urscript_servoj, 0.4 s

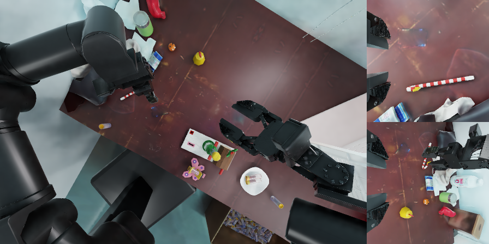R joints -96 -14 73 -73 -43 44 65, 505 139 322, -13 70 -70, 98 20 1, 42. L joints -100 71 -95 -93 -53 -89 -32, 365 376 130, -1 -9 -100, 36 93 -9, 38. Camera 406 224 778, -4 -4 -100, 77 -63 0
servoj([-1.6709, -0.2444, 1.2669, -1.2689, -0.7497, 0.7614, 1.1398]) # right
rq_move(126) # right
servoj([-1.7487, 1.2417, -1.6507, -1.6158, -0.9263, -1.5570, -0.5535]) # left
rq_move(137) # left

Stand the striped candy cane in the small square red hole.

rq_move(129) # right
servoj([-1.7020, 1.1220, -1.8113, -1.3275, -1.0148, -1.5071, -0.5110]) # left
rq_move(138) # left
